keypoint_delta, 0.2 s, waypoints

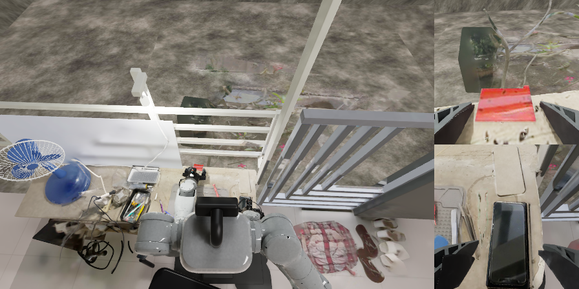R 154 1235 317, 5 87 50, 99 0 -10, 74. L -140 1329 612, 17 53 83, 98 0 -19, 75. Camera 1338, -1 86 52, 100 1 0

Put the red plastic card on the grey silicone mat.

R500500500495500500504500499 L498504500505500499496499501
